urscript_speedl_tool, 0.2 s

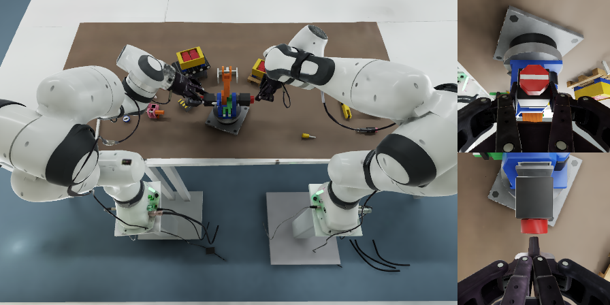R 104 851 633, -42 91 -1, -1 1 100, 0. L -104 848 631, 71 70 3, -4 0 100, 39. Camera 982, -2 91 42, 100 2 0

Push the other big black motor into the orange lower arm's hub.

speedl(in_tool([0.025, -0.001, 0.009, 0.00, 0.00, 0.00]), a=5) # right
rq_move(255) # right
speedl(in_tool([-0.011, -0.001, 0.011, 0.00, 0.00, 0.00]), a=5) # left
rq_move(255) # left
